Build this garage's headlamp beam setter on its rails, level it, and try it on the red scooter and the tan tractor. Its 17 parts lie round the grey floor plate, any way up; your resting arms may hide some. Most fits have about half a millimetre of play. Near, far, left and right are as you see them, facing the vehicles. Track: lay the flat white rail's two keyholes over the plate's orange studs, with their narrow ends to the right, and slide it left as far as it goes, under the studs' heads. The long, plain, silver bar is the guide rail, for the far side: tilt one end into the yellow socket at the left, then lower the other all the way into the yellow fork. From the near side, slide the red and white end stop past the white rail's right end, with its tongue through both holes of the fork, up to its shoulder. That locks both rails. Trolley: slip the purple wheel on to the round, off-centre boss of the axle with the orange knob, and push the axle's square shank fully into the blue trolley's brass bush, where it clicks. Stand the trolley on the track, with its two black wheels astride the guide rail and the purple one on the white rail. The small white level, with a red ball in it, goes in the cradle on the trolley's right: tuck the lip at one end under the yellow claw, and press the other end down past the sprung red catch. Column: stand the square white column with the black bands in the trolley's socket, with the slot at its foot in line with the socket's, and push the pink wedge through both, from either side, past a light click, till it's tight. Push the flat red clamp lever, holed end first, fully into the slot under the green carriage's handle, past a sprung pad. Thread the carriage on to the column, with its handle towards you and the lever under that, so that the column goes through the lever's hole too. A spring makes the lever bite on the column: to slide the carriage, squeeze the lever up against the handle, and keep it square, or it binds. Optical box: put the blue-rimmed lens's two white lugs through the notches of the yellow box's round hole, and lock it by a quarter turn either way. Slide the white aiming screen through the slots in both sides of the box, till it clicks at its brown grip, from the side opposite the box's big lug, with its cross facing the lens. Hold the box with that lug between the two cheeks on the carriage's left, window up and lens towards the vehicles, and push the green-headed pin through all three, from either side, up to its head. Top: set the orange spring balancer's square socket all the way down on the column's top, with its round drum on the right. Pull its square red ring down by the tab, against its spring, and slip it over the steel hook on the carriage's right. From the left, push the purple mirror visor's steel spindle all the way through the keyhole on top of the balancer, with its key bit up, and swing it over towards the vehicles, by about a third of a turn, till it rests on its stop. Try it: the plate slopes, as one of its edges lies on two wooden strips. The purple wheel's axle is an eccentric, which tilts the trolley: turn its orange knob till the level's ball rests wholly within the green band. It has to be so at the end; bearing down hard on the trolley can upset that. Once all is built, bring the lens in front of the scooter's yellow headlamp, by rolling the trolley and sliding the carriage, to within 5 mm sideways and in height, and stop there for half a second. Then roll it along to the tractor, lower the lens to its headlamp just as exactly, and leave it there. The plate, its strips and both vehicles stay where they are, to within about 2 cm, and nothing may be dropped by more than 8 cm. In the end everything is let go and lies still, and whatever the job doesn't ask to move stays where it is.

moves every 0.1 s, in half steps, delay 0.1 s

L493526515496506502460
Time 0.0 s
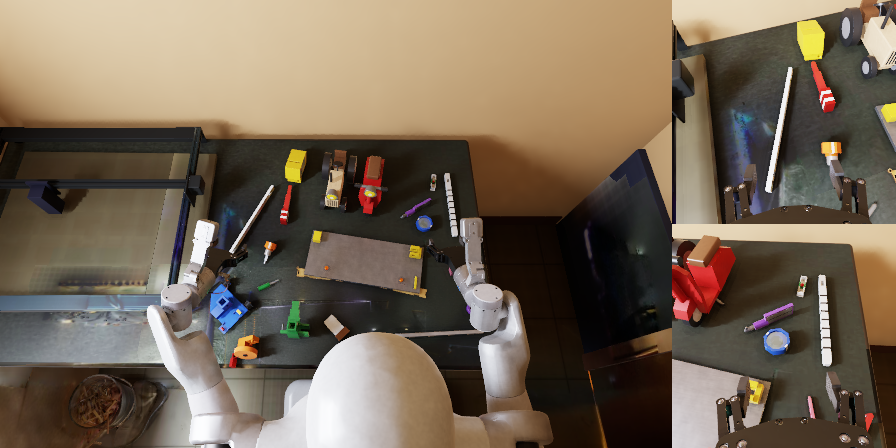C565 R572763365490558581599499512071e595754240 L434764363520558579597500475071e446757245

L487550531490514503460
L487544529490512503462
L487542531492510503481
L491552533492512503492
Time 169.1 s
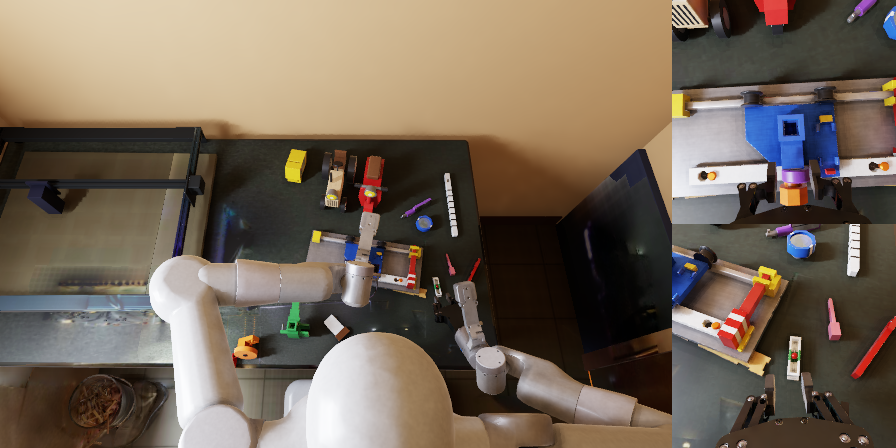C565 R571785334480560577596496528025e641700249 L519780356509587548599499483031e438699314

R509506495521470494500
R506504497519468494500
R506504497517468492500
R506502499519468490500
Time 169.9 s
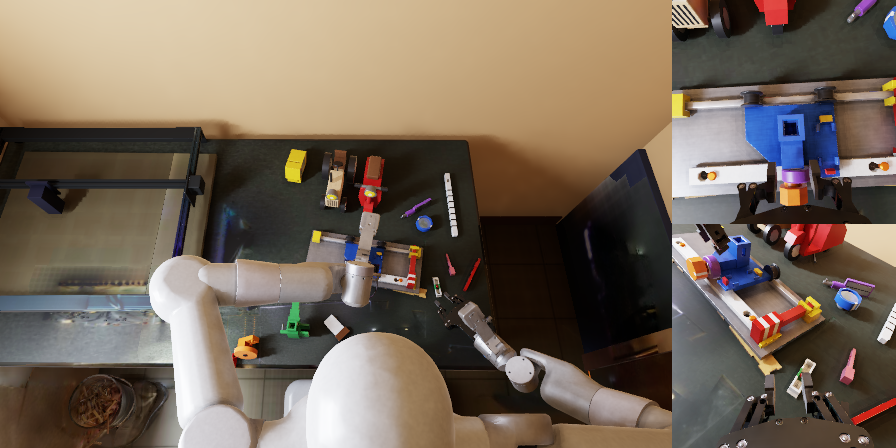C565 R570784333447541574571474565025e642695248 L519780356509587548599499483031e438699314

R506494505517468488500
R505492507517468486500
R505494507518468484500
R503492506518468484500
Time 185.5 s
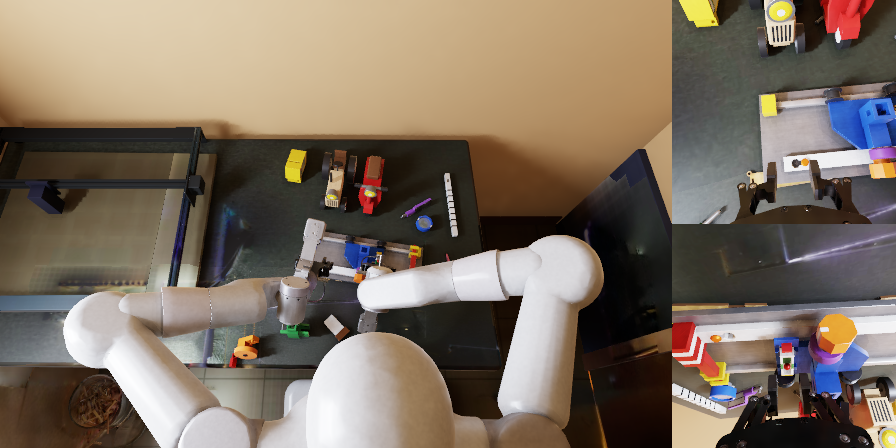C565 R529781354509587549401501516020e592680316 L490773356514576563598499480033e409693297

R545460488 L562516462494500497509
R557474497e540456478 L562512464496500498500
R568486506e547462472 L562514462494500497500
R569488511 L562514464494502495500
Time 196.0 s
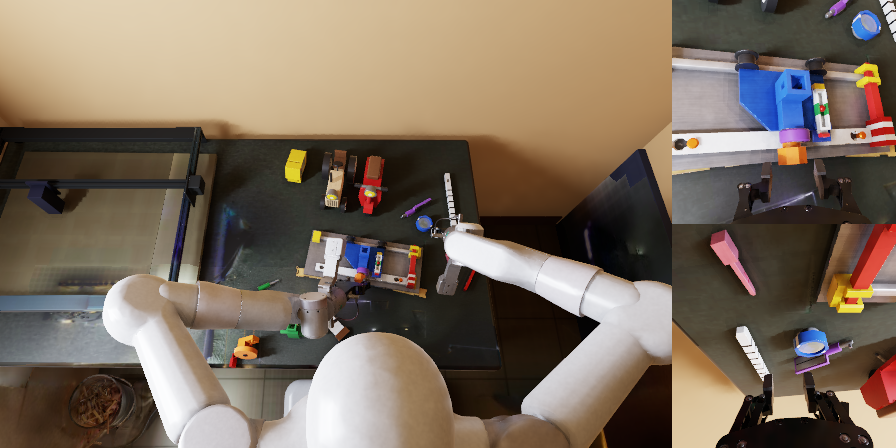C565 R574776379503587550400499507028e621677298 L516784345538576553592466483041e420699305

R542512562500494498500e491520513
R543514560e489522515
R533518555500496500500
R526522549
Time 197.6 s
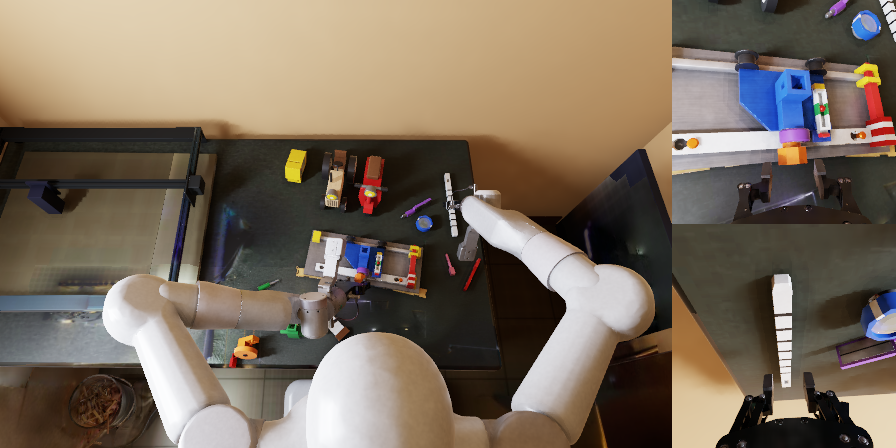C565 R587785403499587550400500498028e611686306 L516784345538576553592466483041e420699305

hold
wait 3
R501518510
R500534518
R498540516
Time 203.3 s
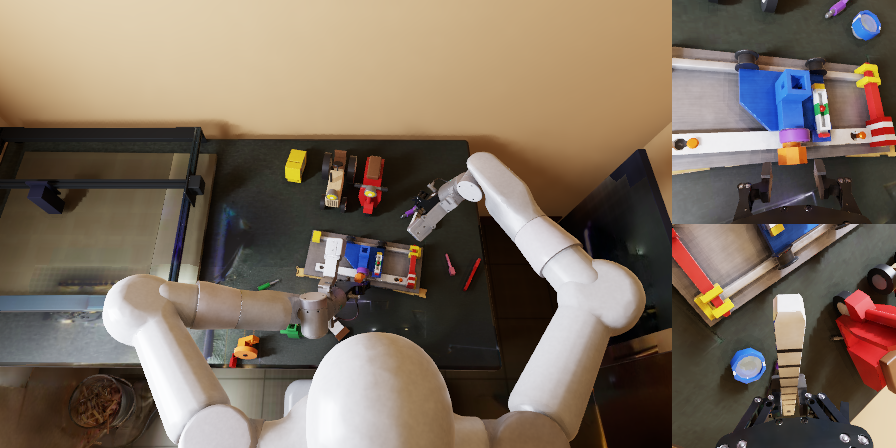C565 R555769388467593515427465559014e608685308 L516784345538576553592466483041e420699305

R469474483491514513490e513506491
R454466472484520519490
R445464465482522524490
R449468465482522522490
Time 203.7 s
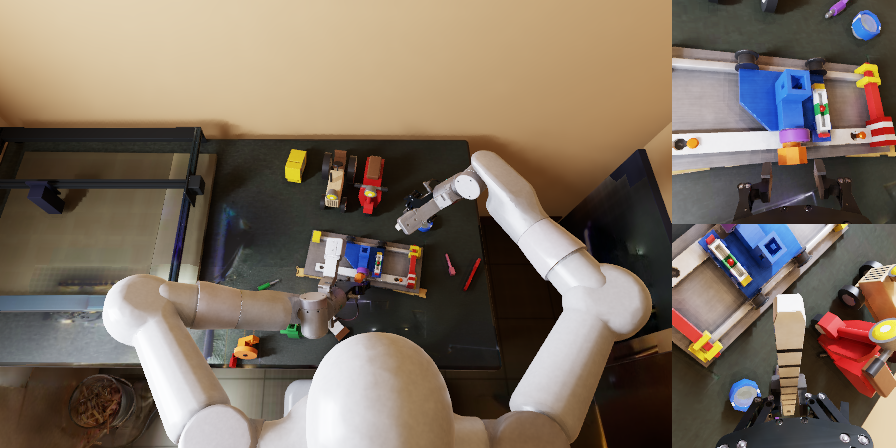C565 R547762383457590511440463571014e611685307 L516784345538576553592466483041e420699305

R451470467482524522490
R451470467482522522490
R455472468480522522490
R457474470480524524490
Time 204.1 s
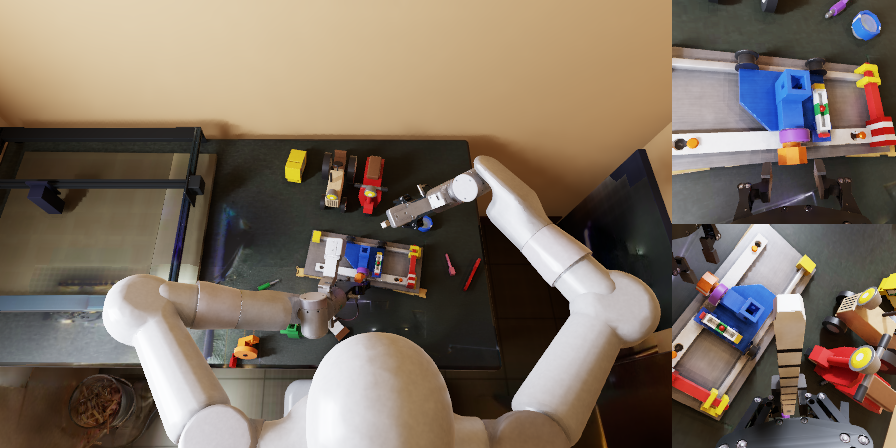C565 R537756376445583507459466584014e614686304 L516784345538576553592466483041e420699305

R458480474482524524490
R462484474482522522490
R464488475480522522490
R468490477480522522490
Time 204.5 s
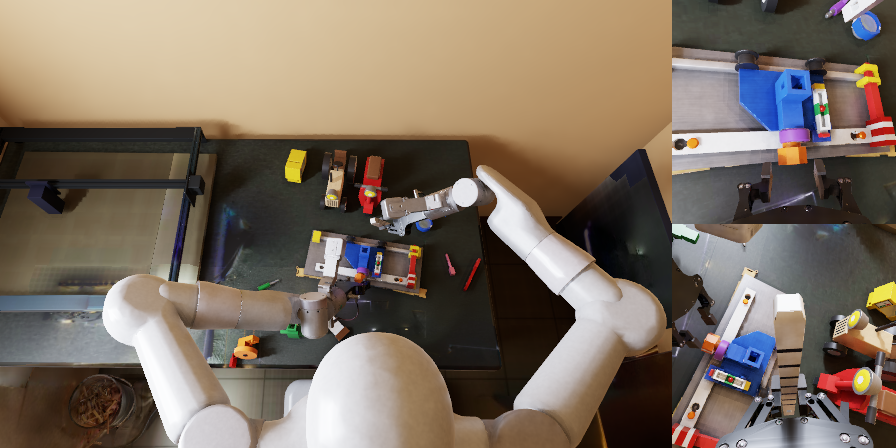C565 R528751371432573506479473594014e618688302 L516784345538576553592466483041e420699305

R483498486489514513490
R485500489489514513490
R481498488484518517490
R487502489489514513490
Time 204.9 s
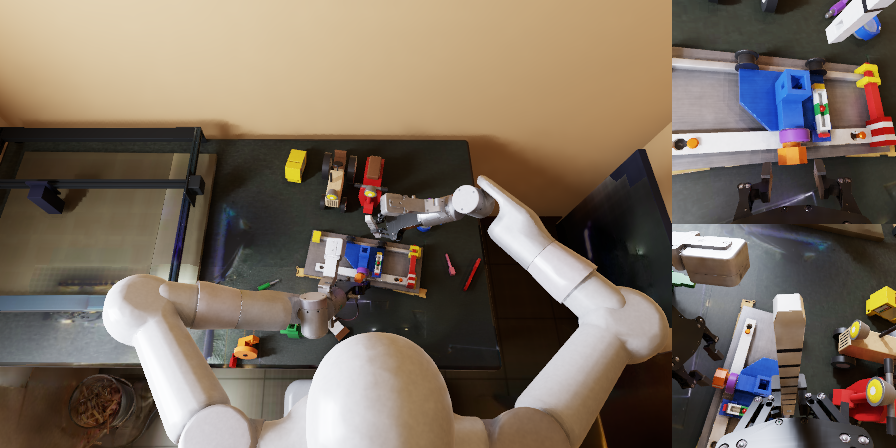C565 R523750368425565508494481598014e620691299 L516784345538576553592466483041e420699305

R491506491489514513490
R491506493487516515490
R493510493487514513490
R495512493489514513490
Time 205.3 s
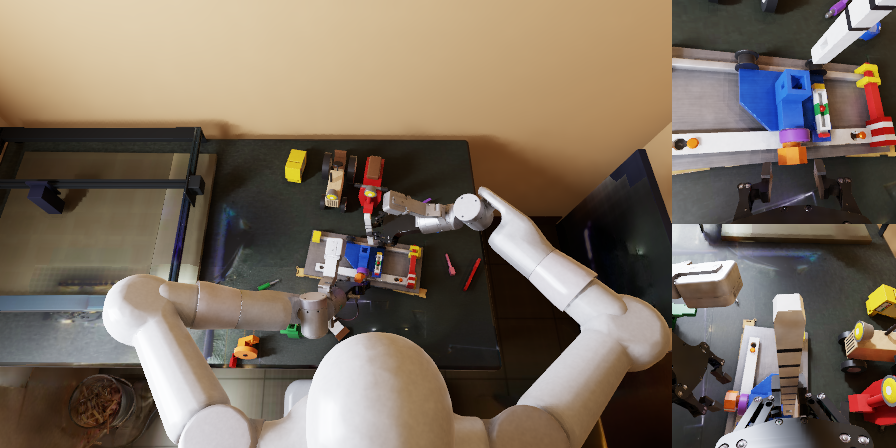C565 R521751367420558511506490599014e622694297 L516784345538576553592466483041e420699305

R496512496489516515490
R498516496487516515490
R498512498491508509490
R498506498
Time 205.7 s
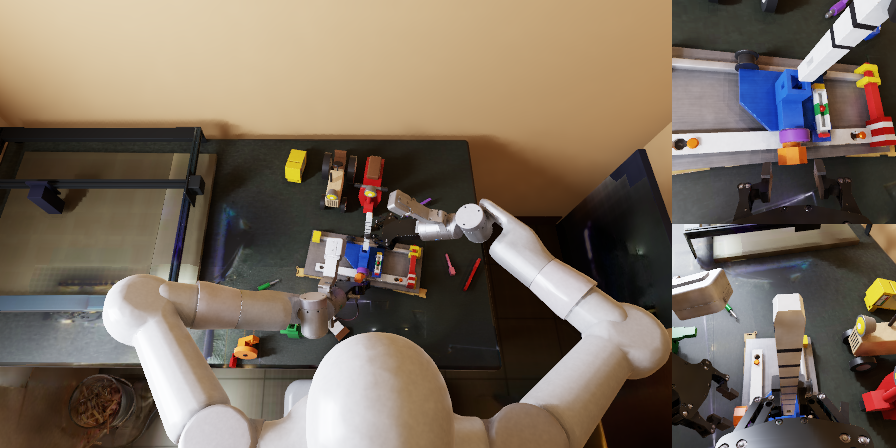C565 R520753366416552515517499599014e624697295 L516784345538576553592466483041e420699305

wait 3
R500496502
R500496502
R500504502
R500512502
R500518500
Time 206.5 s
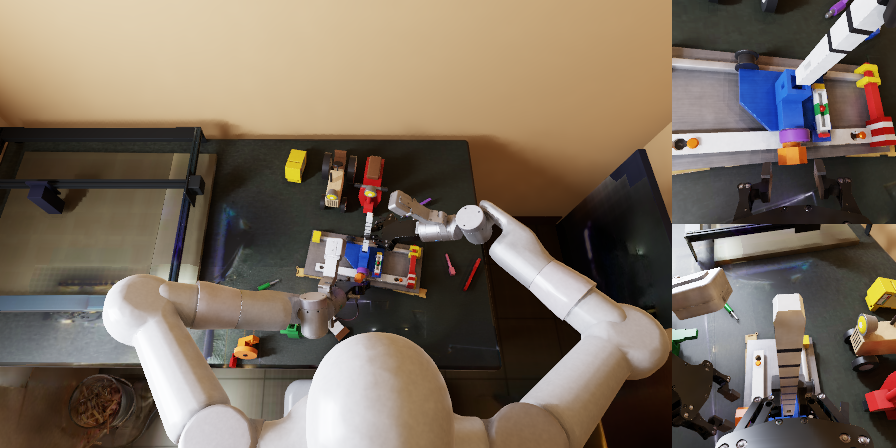C565 R520753366415551514517500599014e623698294 L516784345538576553592466483041e420699305

R500520498
R502516498
R502516500
R500516500
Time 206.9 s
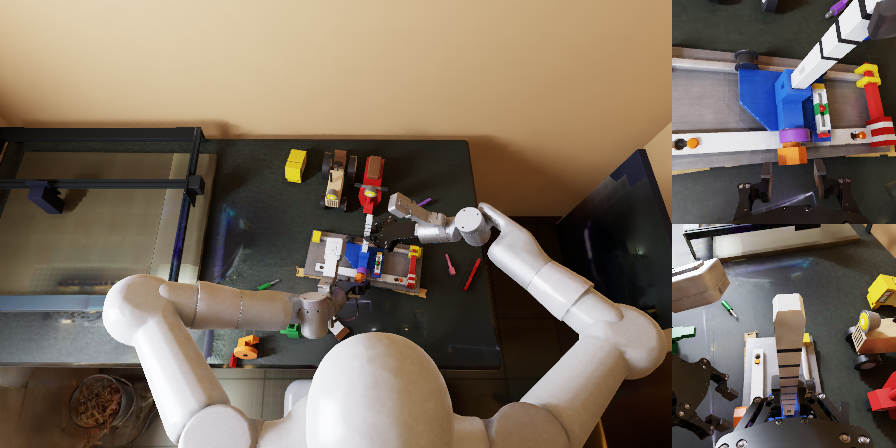C565 R520756366415551515517500599014e623699295 L516784345538576553592466483041e420699305

R500516498
R502512498
R502506500
R502506500
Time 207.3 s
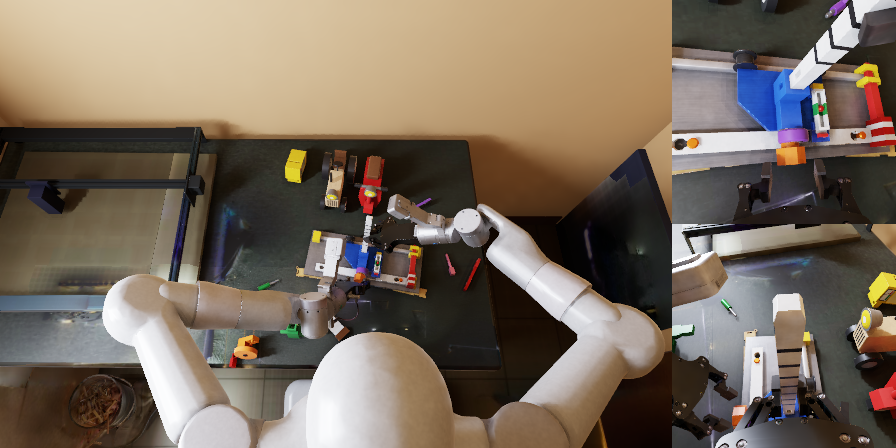C565 R520758366415551514517500599014e623700295 L516784345538576553592466483041e420699305

R502506500
R502504500
R502504500
R502504500
R502504500
R502504500
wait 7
R500512500
R500520498
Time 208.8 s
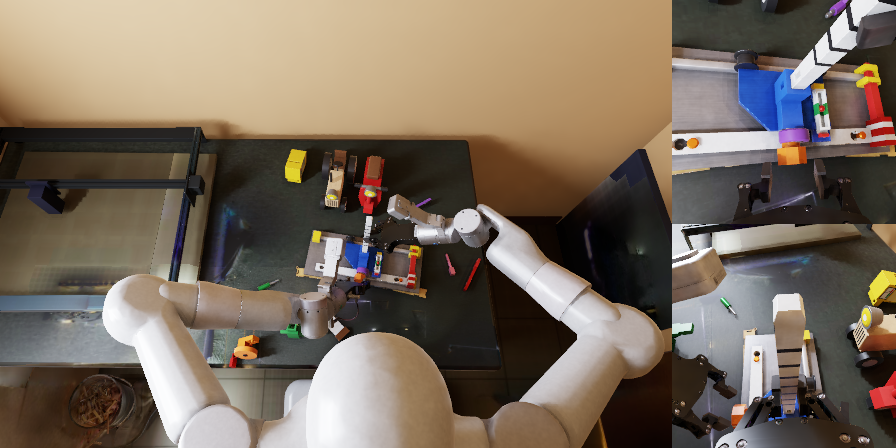C565 R520758366415551514517500599014e622700295 L516784345538576553592466483041e420699305

R500522498
R500514500
R498512500
R498512500
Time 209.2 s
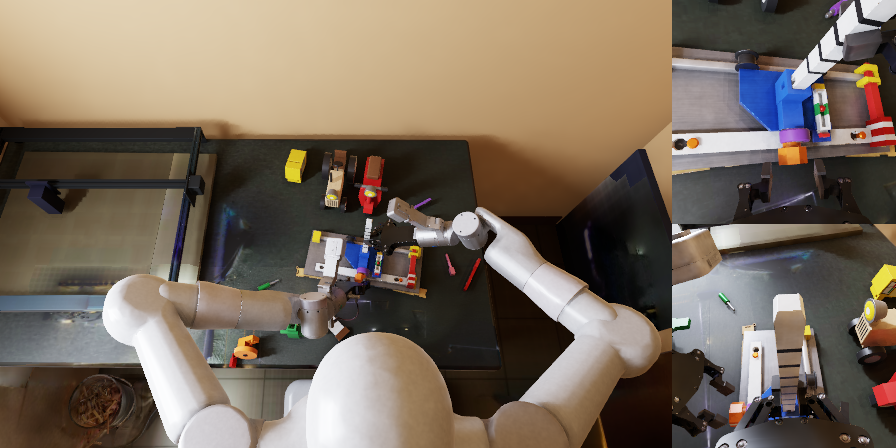C565 R520762366415551514517500599014e622701295 L516784345538576553592466483041e420699305

R498514500
R498516500
R498514500
R498508500
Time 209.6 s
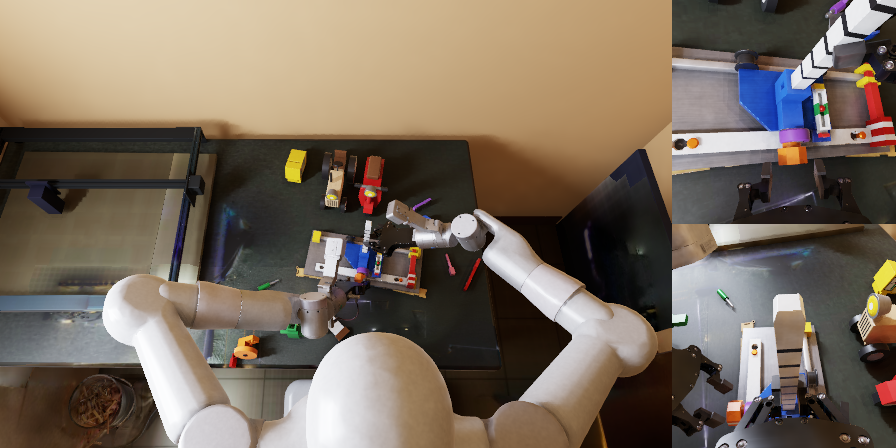C565 R520764366415551514517500599014e621702296 L516784345538576553592466483041e420699305

R500502500
hold
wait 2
R500502500500502500514
R500502500500502500508
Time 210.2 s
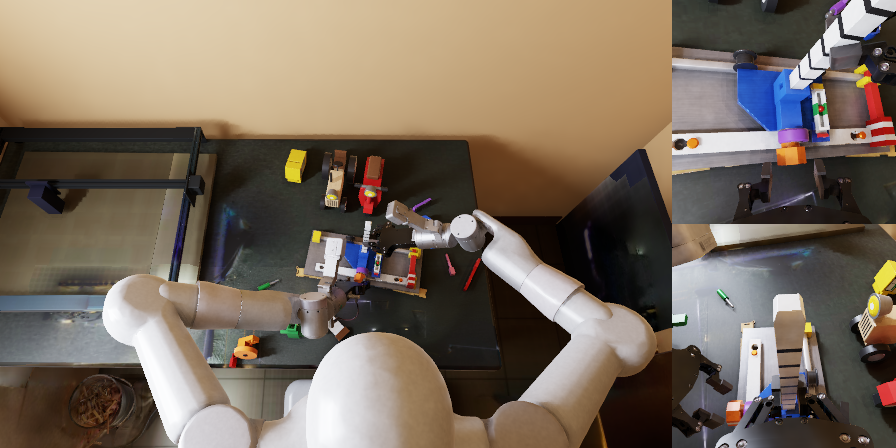C565 R520765366415551515517500599015e621703296 L516784345538576553592466483041e420699305

R500502498498500500506
hold
hold
hold
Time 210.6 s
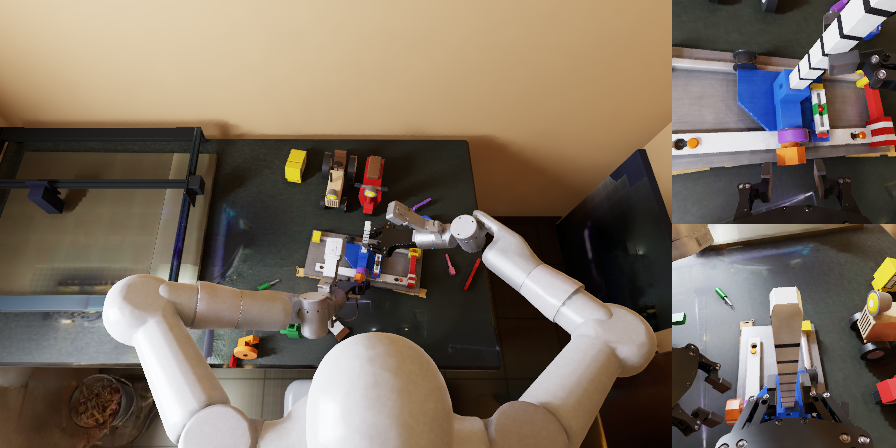C565 R520765366415551515517500598022e621703296 L516784345538576553592466483041e420699305

hold
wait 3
R529482495
R559464490
R573480493498518496505
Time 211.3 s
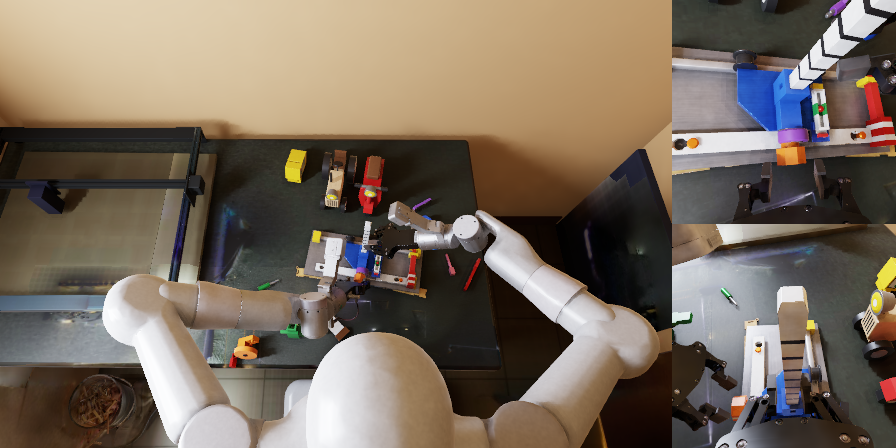C565 R523764364415551513516501599022e623702294 L516784345538576553592466483041e420699305

R565504490497534492505
R563516476495536491500
R569522470493534493500
R548516478494522495500
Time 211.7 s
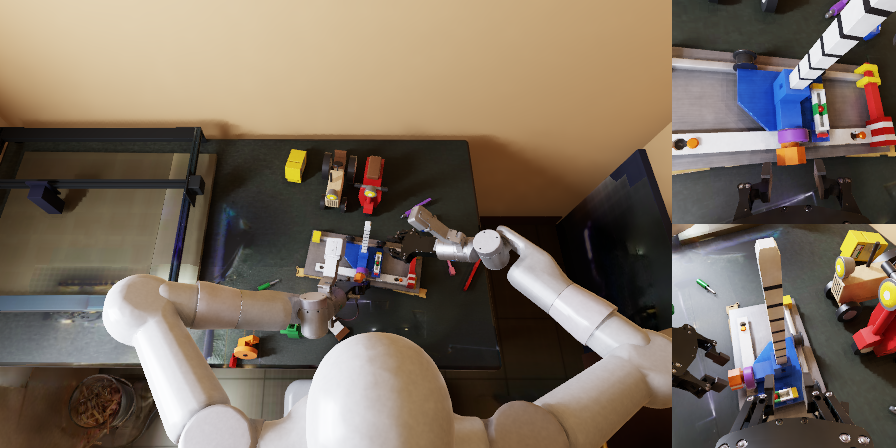C565 R536764362422555530537502593026e632698283 L516784345538576553592466483041e420699305

R548516478496520496500
R557518475497526494500
R557520475495524493500
R555518473494522495500
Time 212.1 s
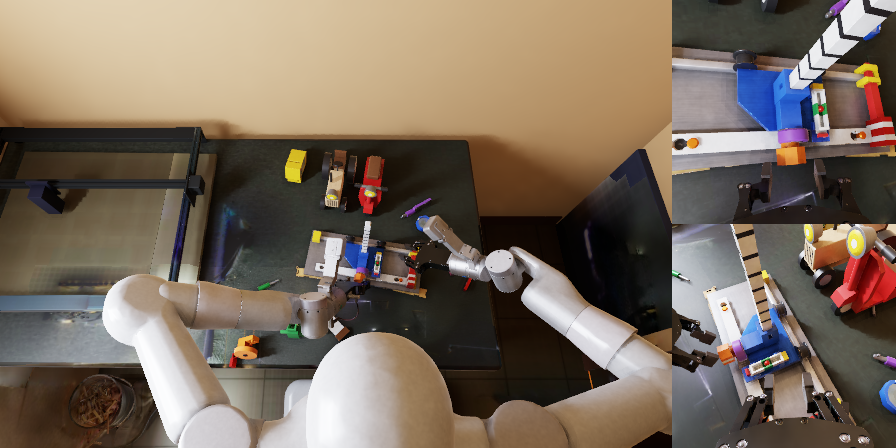C565 R546767358430559541552503585026e637696272 L516784345538576553592466483041e420699305

R561520474494526495500
R559520475495524493500
R557520475495524493500
R563522474495528493500
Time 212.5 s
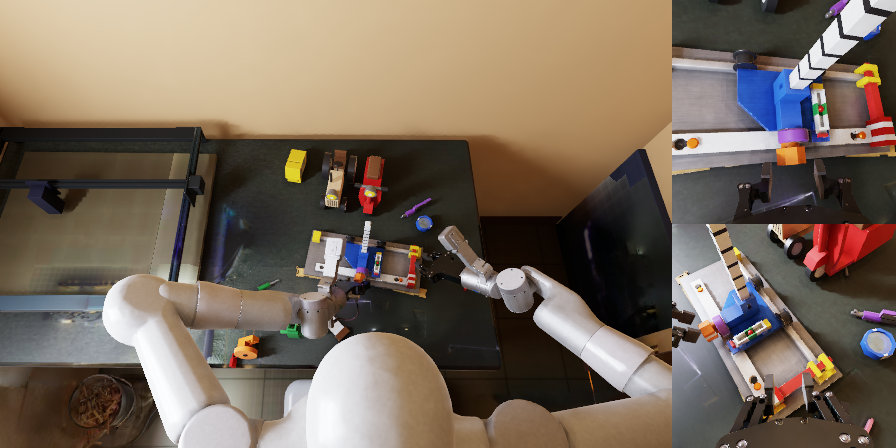C565 R557770354440563550566503575026e640693263 L516784345538576553592466483041e420699305

R555522475494524495500
R552522477494524495500
R560524478495530493500
R546518480494522495500
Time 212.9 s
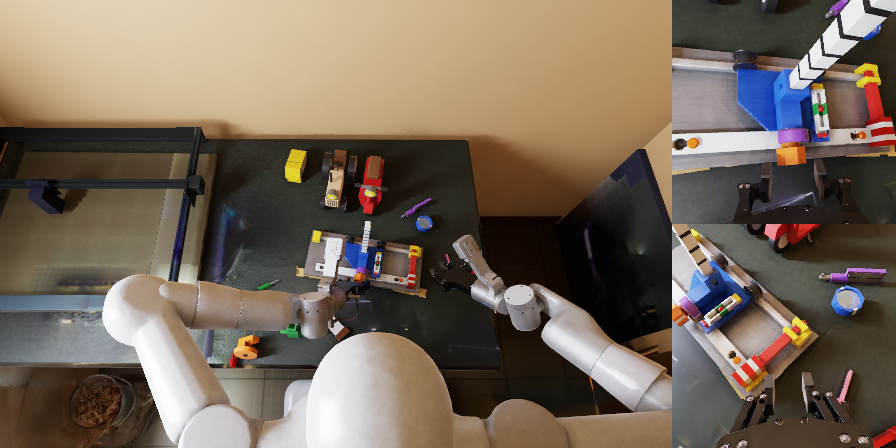C565 R569775350453567557579503561026e642690257 L516784345538576553592466483041e420699305

R540520484494524495500
R545524490495528493500
R533520487496520496500
R525518494496520496500
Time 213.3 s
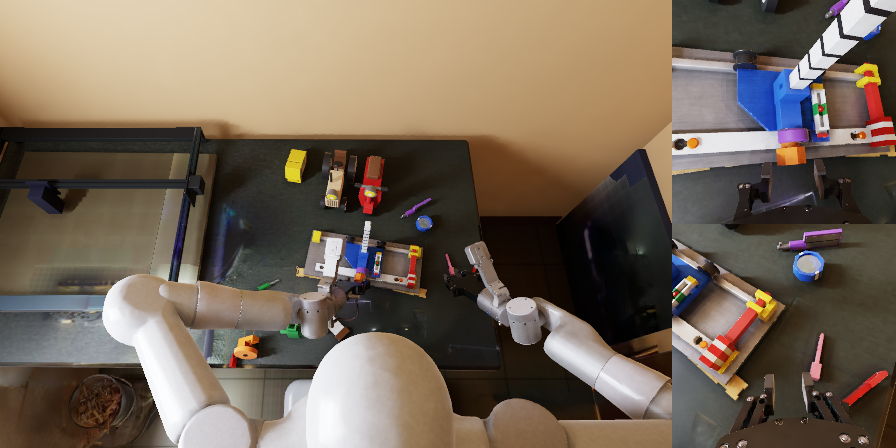C565 R577779347467571562589502546026e642689253 L516784345538576553592466483041e420699305

R522520498496522496500
R516520498496520496500
R510514497496512498500
R502512500498510498500
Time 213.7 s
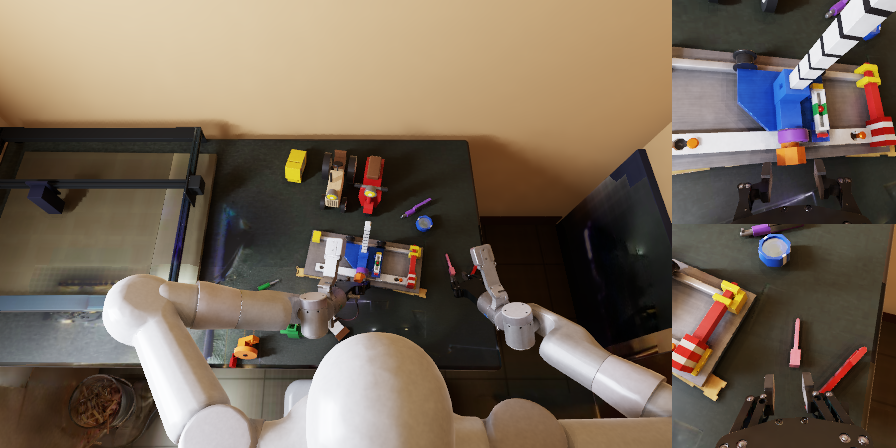C565 R583782347478573564595500533026e642690254 L516784345538576553592466483041e420699305

R503512506498512498500
R499514506498512498500
R501514508498512498500
R501514506496512498500e495524512
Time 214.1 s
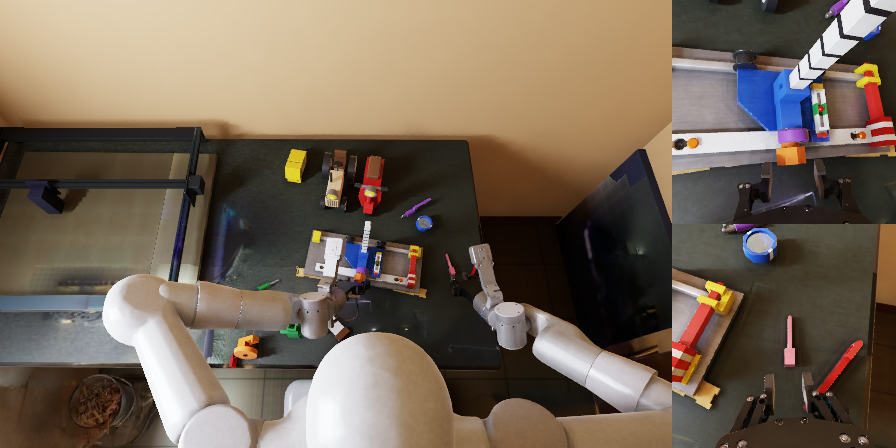C565 R583785348485575565597498524026e642692257 L516784345538576553592466483041e420699305

R501510506498510498500e497522508
R500512496498506500500
R501508494
hold
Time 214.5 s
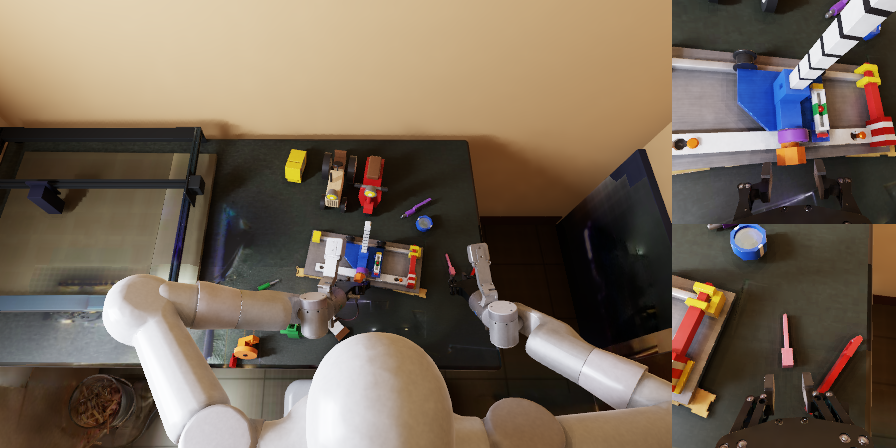C565 R583787349489576564598497519026e641695259 L516784345538576553592466483041e420699305

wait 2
R498516516
R497528528
R493530528
R492524521
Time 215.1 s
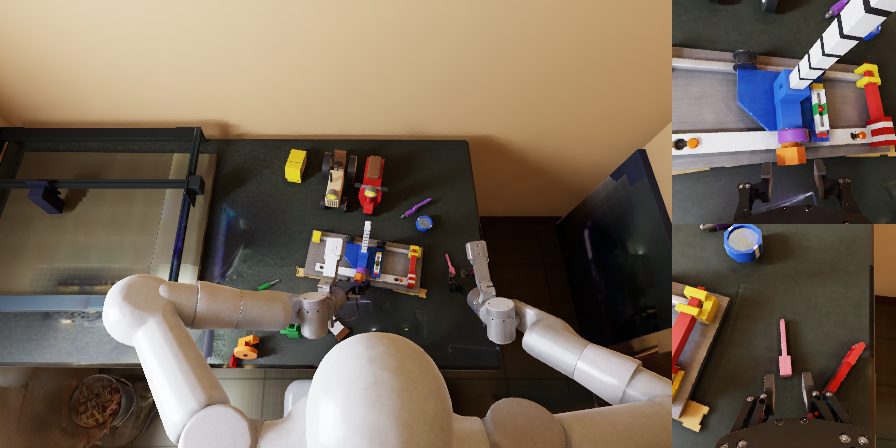C565 R584790352490576565598497518026e640697262 L516784345538576553592466483041e420699305

R495520516
R495518512
R497516510
R497514508
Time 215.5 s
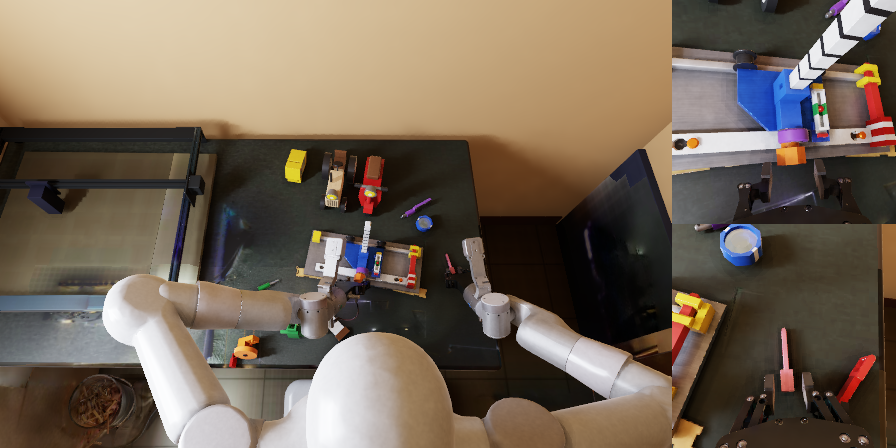C565 R583793356490576565598498518026e639700266 L516784345538576553592466483041e420699305

R497512506
R497512506
R497510506
R498506504
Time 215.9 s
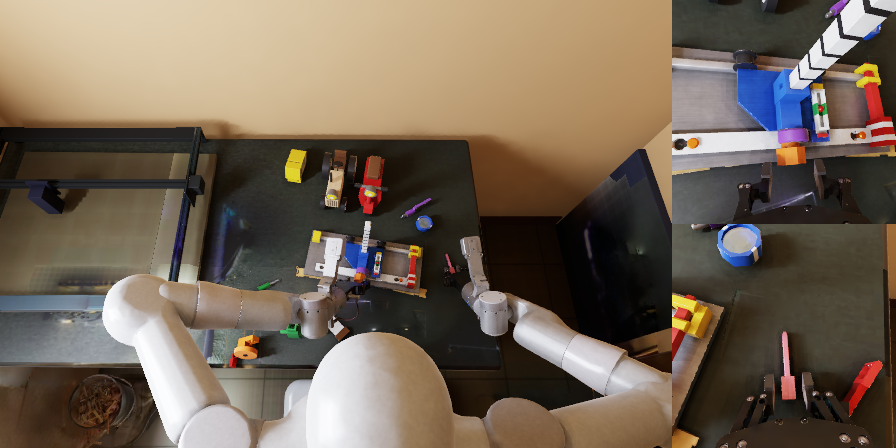C565 R582795357490576565598498518026e638702267 L516784345538576553592466483041e420699305

R498506500500500500474
R500506498500500500474
R500506498500500498485
R500504498500498498490
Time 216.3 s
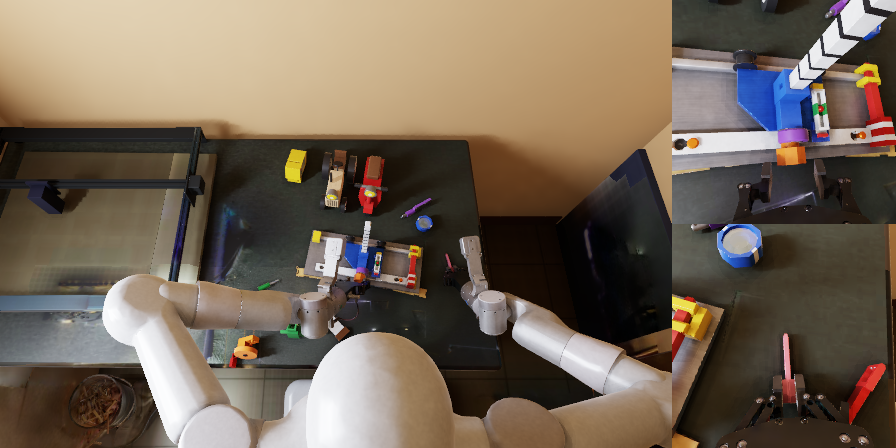C565 R582796358490575565598498518012e638702268 L516784345538576553592466483041e420699305

R500504496498498500490
R502504496498500500490
R502504496
R502504496
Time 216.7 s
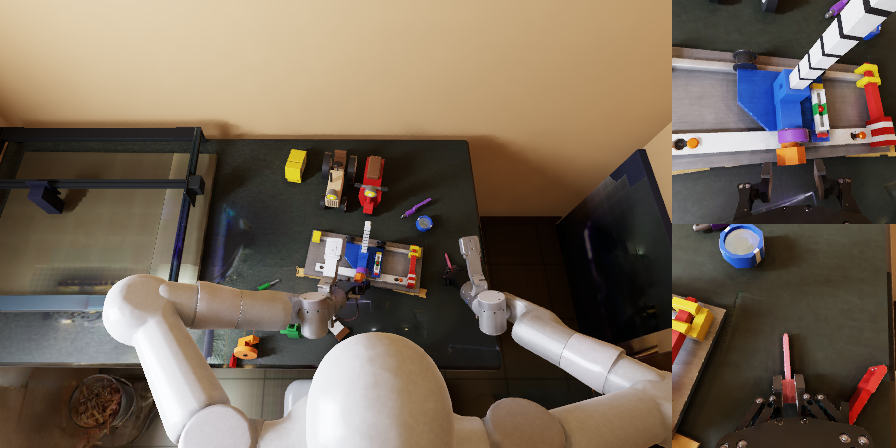C565 R582796358490575565598497519011e638702267 L516784345538576553592466483041e420699305

R502504496
R502504496
R502504496
R502504498
R502504498
R502504498
R502504498
R502504498
R502502498
R502468498
R502432498
R499440506
R499468512
R497490506
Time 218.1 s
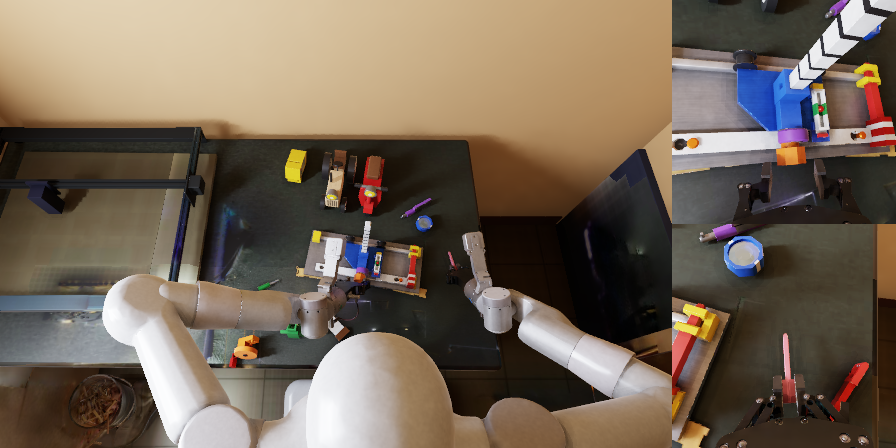C565 R583789357490576564598497518011e639699265 L516784345538576553592466483041e420699305

R497492506
R497492506
R497492506
R497492506
R497492506
R498494504
R498496504
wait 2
R484494504502484502490 L499490508504514498500
R465492507504468504490 L498480516510530497500
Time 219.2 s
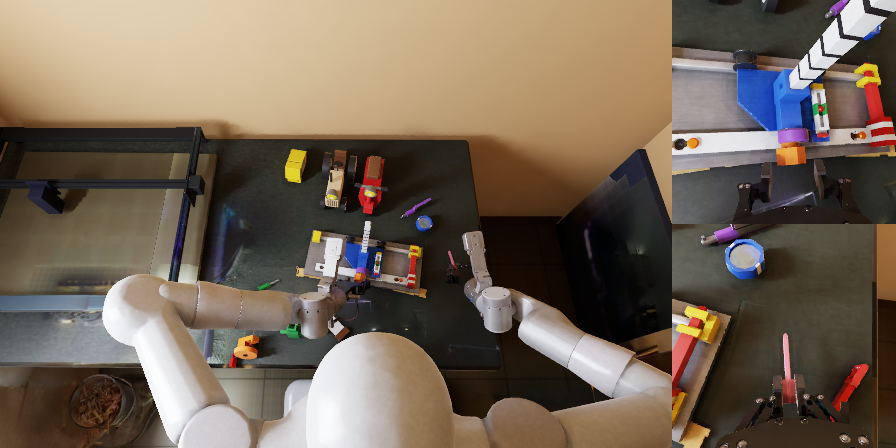C565 R581788357488576564598498521012e639699265 L516784345539575552592466480041e419698305

R465492507504466504490 L490478525514534497500
R461492506502466502490 L485478529514534497500
R457488506502464502490 L483480531514534497500
R453486510502464504490 L481480532516532498500
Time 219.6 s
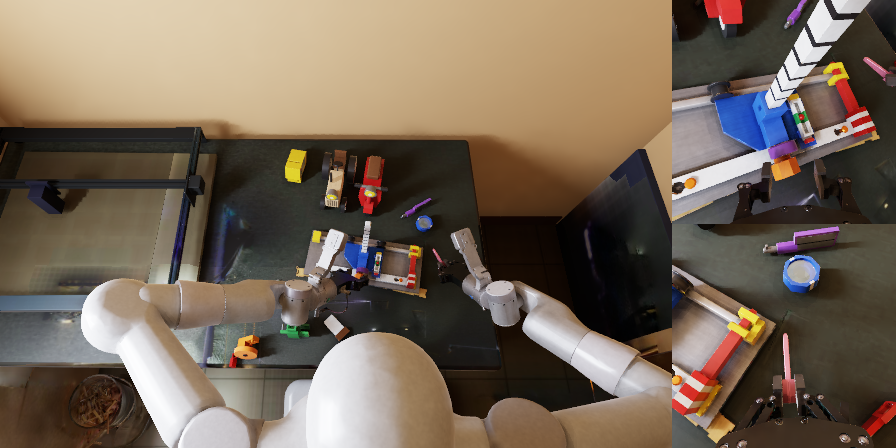C565 R572786358469574560589500545012e639698266 L516779349555569547582466454041e414693301

R451486509502464504490 L481482532514532497500e476490480
R449486509504464504490 L481482534514534497500e482494482
R447486509504464504490 L480482538514532497500
R447488509504464504490 L481486534514532497500
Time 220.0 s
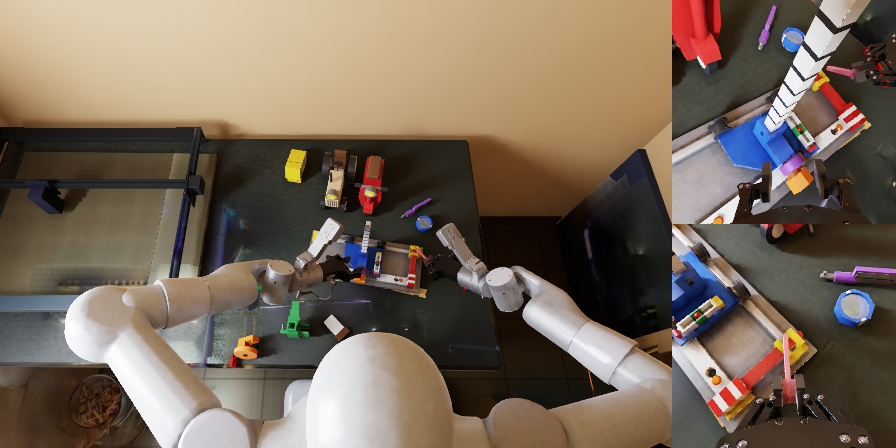C565 R562783359452571551574502567012e638698269 L514775354568563538566470431041e410690298

R445490511504464504490 L483488535514532497500
R447492511504464504490 L485492535514534497500
R447496511504464504490 L489494533514534497500
R449500509504464504490e472526542 L489498531514534497500
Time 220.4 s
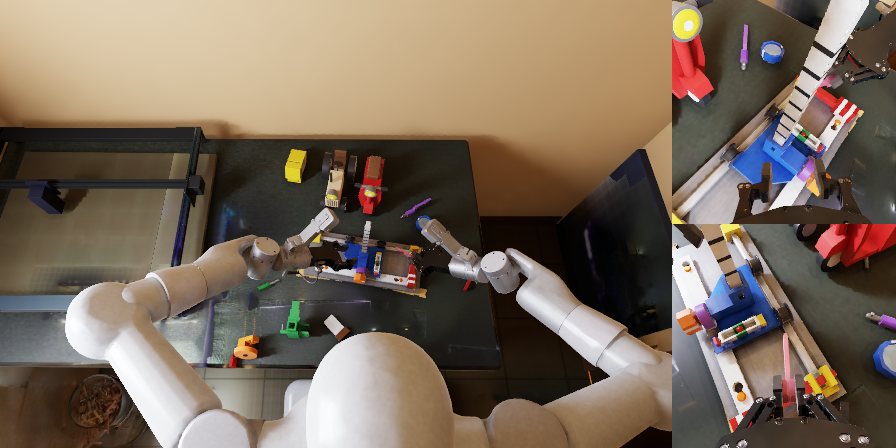C565 R551780361438568538553502585012e635701277 L511772360578557525546476414041e411689300

R449508507504464504490e468528545 L493502528514534497500e526524521
R449514507502464504490 L498508524514534497500e530532521
R455524506502464502490 L504512520515532495500
R459522508504466504490 L506514517513530495500
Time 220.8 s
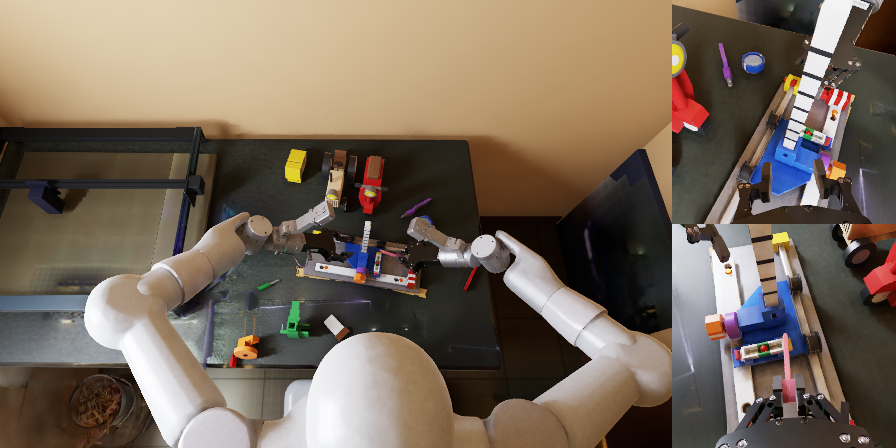C565 R541782362428566521529501596012e629705285 L510772364584553510521485403041e417693304

R476518504502478502490 L505512511508520499500
R490510503500492500490 L509516509508522499500
R498504502 L514520505510528497500
L514520505508520497500
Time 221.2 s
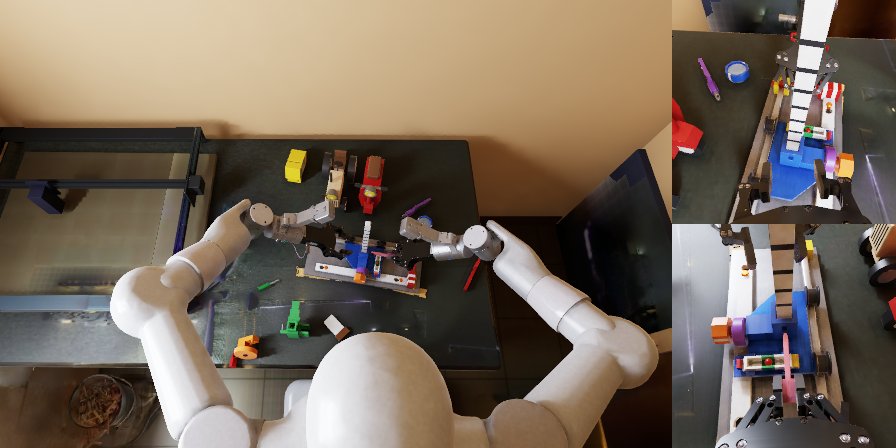C565 R537784363425564513517500599012e623707291 L511774366586551498502492400041e425697308

L512516503504512498500
L510514501504510498500
L512514499504512498500
L510514497504512498500
